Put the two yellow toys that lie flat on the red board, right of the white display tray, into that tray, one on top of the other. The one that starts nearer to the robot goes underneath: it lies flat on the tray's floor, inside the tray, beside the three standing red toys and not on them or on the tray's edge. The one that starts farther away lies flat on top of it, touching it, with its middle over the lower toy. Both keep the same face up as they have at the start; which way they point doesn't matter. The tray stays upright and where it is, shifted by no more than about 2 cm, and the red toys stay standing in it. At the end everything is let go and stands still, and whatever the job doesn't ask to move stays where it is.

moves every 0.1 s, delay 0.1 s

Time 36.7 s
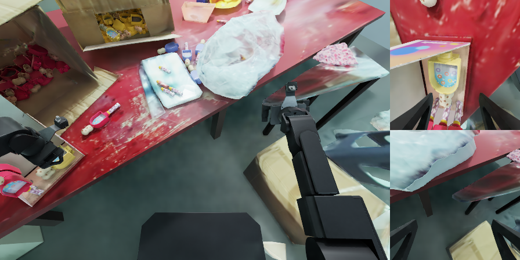C559 R578626352511553584599484497099e583604235 L389631301485599507584517448061e372547232

L531490481501502499506
L525488484501502499506
L519489487
L513490490
L509491493
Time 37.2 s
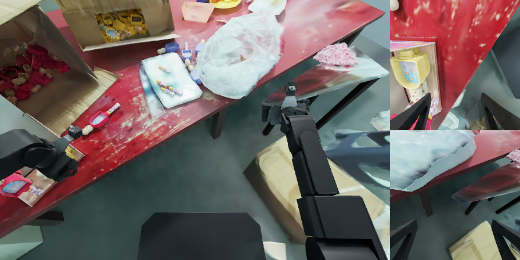C559 R578626352511553584599484497099e583604235 L402630293488599507584514447066e372547229

L504492496
L503493497
L503494496
L505494495
L505494496
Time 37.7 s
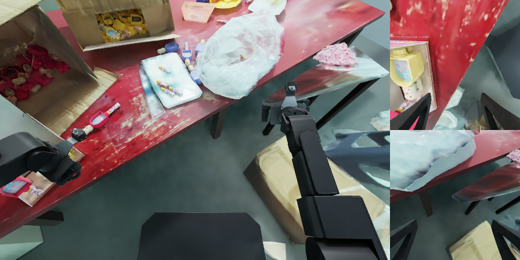C559 R578626352511553584599484497099e583604235 L405629290487599507583515447066e372548228

L505495496
L505495496
L504496496
L502496498
L500497499
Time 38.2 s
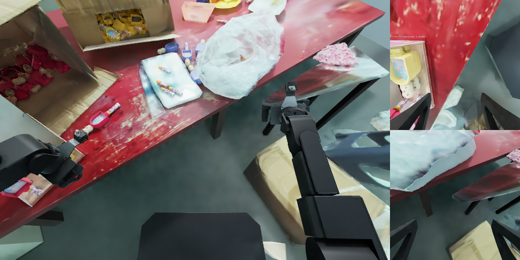C559 R578626352511553584599484497099e583604235 L407628289487599508583515447066e372548227

L500497499
L500497499
L499497500
L499498501
L499498500
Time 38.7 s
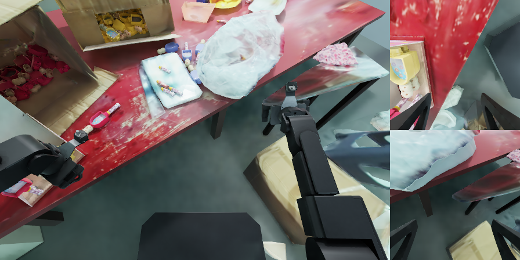C559 R578626352511553584599484497099e583604235 L408628289487599508583515446066e372548227

hold
hold
L498499501
L498499501
L498499501
L498499501
L498499500
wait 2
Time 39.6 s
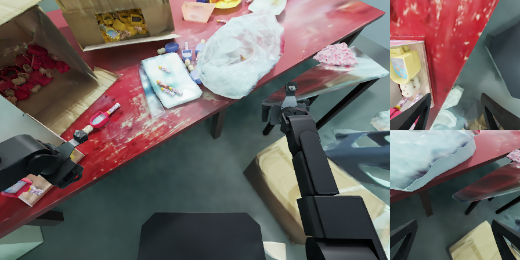C559 R578626352511553584599484497099e583604235 L407627289487599508583516446066e372547227

hold
hold
hold
hold
hold
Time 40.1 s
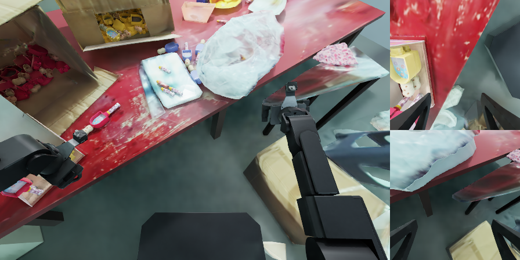C559 R578626352511553584599484497099e583604235 L407627289487599508583516446066e372547227

hold
hold
hold
hold
hold
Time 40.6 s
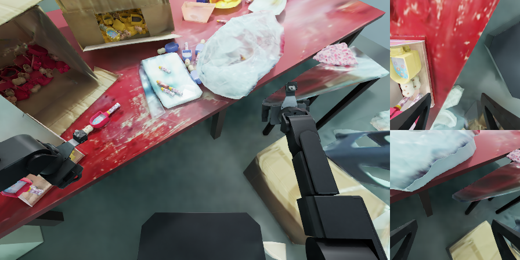C559 R578626352511553584599484497099e583604235 L407627289487599508583516446066e372547227

hold
hold
